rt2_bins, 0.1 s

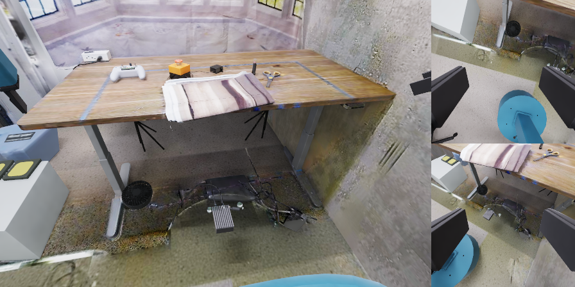R 354 -473 235, 65 36 -67, 48 -88 0, 72. L 489 349 183, 36 10 -93, 26 -97 0, 72. Base. Head -10 39. Camera 58 -10 386, 76 -14 -63, -18 -98 0

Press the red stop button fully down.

0 128 128 128 128 128 128 0 128 128 128 128 128 128 0 132 128 128 128 128
